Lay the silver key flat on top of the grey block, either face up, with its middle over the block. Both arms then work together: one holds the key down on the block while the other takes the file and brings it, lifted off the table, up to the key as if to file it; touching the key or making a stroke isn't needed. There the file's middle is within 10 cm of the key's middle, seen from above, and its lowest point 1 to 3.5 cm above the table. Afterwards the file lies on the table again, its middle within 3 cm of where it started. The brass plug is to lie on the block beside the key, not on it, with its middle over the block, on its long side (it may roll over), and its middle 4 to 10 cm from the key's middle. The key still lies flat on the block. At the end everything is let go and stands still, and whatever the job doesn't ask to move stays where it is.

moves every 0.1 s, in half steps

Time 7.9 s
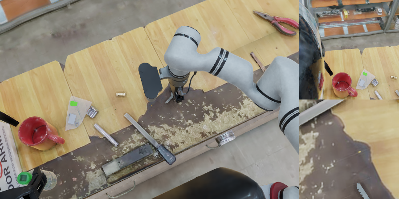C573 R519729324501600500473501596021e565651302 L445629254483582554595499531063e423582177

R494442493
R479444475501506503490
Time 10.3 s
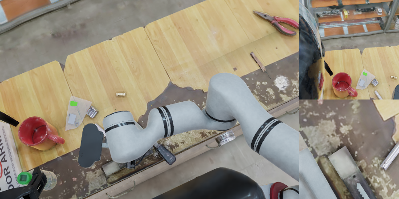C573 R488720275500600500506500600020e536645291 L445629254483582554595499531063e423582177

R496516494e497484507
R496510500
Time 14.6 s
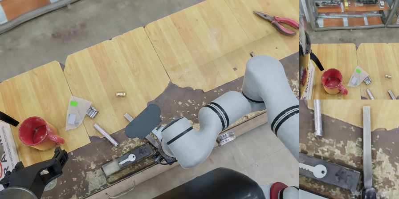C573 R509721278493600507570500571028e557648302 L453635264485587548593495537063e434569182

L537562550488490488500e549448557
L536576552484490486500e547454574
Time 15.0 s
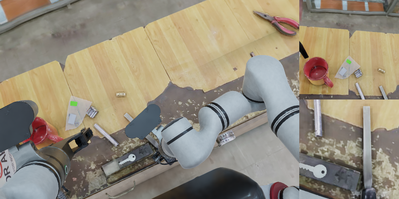C573 R509721278493600507570500571028e557648302 L461651275492592538589489544063e443561197

L540620538482486476500e531490611
L540628529480486476500e523506618
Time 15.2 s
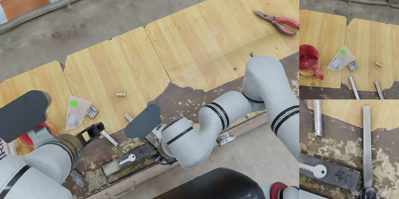C573 R509721278493600507570500571028e557648302 L465663279499594533586484549063e446560208

L540634518480484476500e516522619
L542636508483482475500e507538615
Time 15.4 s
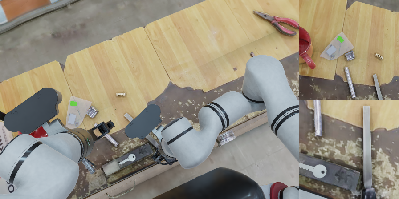C573 R509721278493600507570500571028e557648302 L470676281505596527581480555063e447563220

L546634497484482473500e499552607
L548628487484484473500e495562599
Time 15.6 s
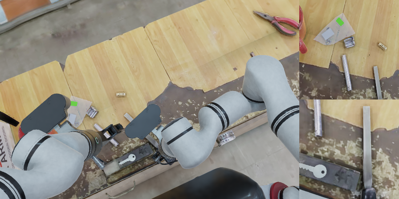C573 R509721278493600507570500571028e557648302 L473686281511596524577476559063e447566228

L547620480485482475500e492570589
L547606475487482476500e490572575
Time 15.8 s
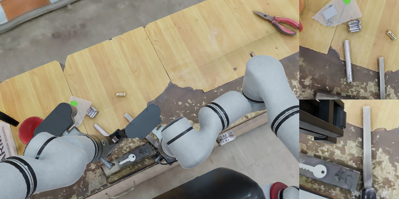C573 R509721278493600507570500571028e557648302 L479701279520596519569472567063e446575239

L546592472488484479500e490570561
L540576474490484482500e492564547
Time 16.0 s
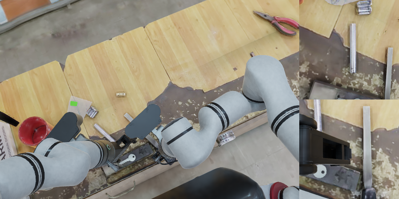C573 R509721278493600507570500571028e557648302 L484709276526595517563470572063e445582245

L535560476493490486500e493554534
L526542481494494489500e494542523
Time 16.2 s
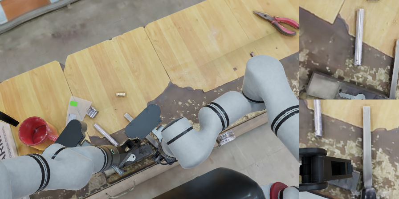C573 R509721278493600507570500571028e557648302 L487714275529594516560469574063e445586247

L514524489496494494500e496524514
L507508499499494497500e500510504
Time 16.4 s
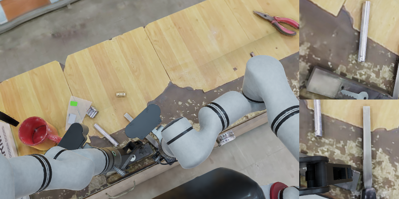C573 R509721278493600507570500571028e557648302 L488716273531594515556469576063e444589249

hold
hold
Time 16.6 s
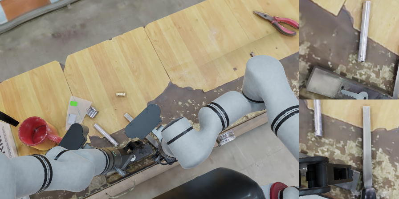C573 R509721278493600507570500571028e557648302 L488716273531594516557468576063e444589249

hold
hold
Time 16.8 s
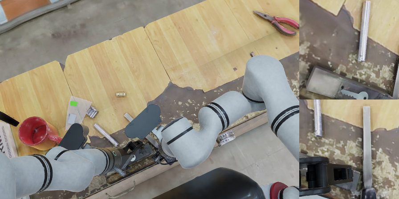C573 R509721278493600507570500571028e557648302 L488716273531594516557468576063e444589249

R500504500500500500518 L501504498500502500460
R500506500500500500518 L499506497500502500460
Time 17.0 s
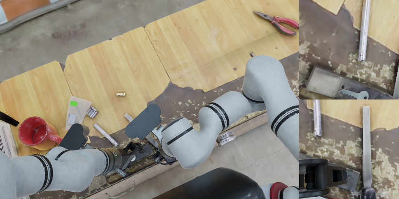C573 R510721279493599507570499571039e557649302 L489717273532594515557468576042e444589249

R498508499499500502512 L498508499498500499460
R499508497 L499508502500500500468
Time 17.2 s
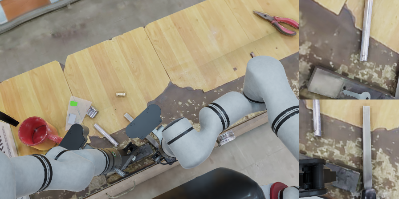C573 R510722279493599507570500571046e557649301 L488717273532594515557469576021e444590249

R499508497 L502508501501500498479
R499506497 L500506500500500500494
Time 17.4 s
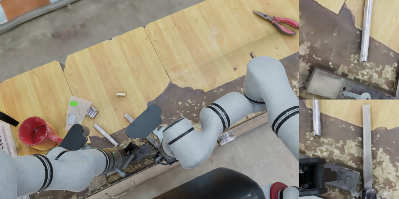C573 R510722279493599507570500571046e558649301 L488718273532594515557468576000e444591250

R497508497 L500506500
R497508497 L499506502
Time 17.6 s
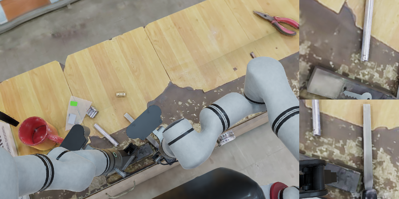C573 R510723279493599507570500571046e558650301 L489719273532594515557469576000e444591250

R497508497 L497508501
R499508497 L499508502
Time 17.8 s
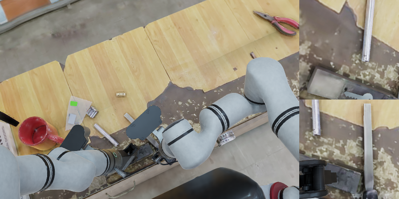C573 R510724279493599507570500571046e558650301 L489720273532594515557469576000e445592251

R499508497 L499508502
R499506497 L499506502
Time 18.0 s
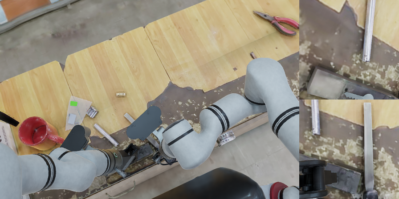C573 R510725279493599507570500571046e558650301 L489720273532594515557469576000e445592251

R497506497 L497508501
R497508497 L497508501
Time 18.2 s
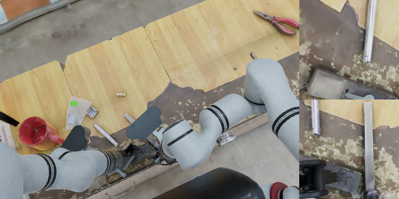C573 R509725279493599507570500571046e558651301 L489721273532594515557469576000e445593251

R499510497 L497508501
R499508497 L499506502
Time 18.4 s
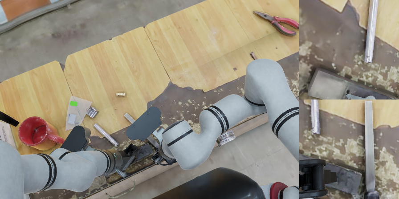C573 R510726279493599507570500571046e559651301 L489722273532594515557469576000e445593252

R499508497 L499508502
R497508497 L499508502
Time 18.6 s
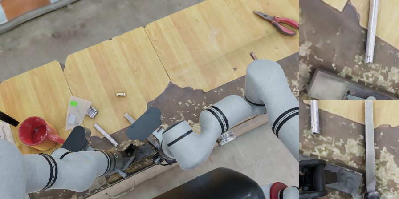C573 R510727279493599507570500571046e559651301 L489722273532594515557469576000e445594252

R499508497 L497508501
R499508497 L499506502
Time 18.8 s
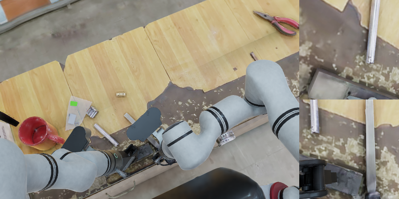C573 R510728278493599507570500571046e559652300 L489723273532594515557469576000e445594252

R499504497 L499508502
R497502497 L499508502
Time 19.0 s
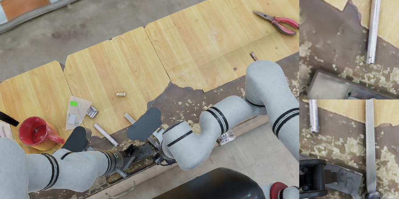C573 R510728278493599507570500571046e559652300 L489723273532594515557469576000e445595253

L497508501
L497508501
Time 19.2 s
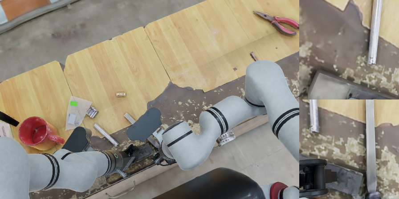C573 R510728278493599507570500571046e559652300 L489724273532594515557469576000e445596253

L499508502
L499508502
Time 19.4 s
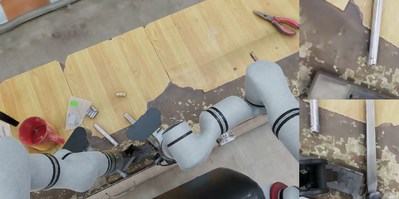C573 R510728278493599507570500571046e559652300 L489725273532594515557468576000e446596253

R500500500 L500500500
L500500500
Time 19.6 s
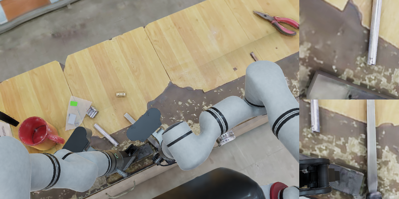C573 R509728278493599507570500571046e559652300 L489725273532594515557468576000e446596253

L500498500
hold
